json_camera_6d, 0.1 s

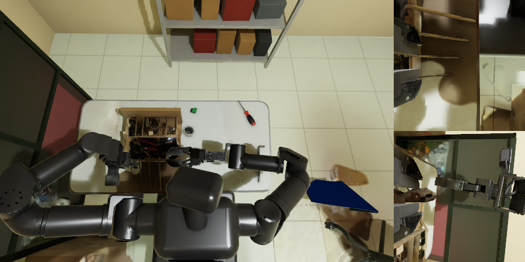R -141 131 996, -100 1 10, 1 -97 23, 23. L -341 181 1017, 0 40 92, -100 0 0, 21. Camera 1223, 1 -32 -95
{"right": {"position": [-0.141, 0.131, 0.996], "rotation": [-0.098, -0.232, -0.968, 0.010, -0.973, 0.232], "gripper": 0.023}, "left": {"position": [-0.341, 0.181, 1.017], "rotation": [0.004, 0.916, -0.401, -1.000, 0.003, -0.005], "gripper": 0.021}}

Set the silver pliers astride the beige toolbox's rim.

{"right": {"position": [-0.145, 0.135, 0.994], "rotation": [-0.063, -0.226, -0.972, 0.005, -0.974, 0.226], "gripper": 0.000}, "left": {"position": [-0.341, 0.181, 1.017], "rotation": [0.005, 0.916, -0.401, -1.000, 0.003, -0.004], "gripper": 0.022}}
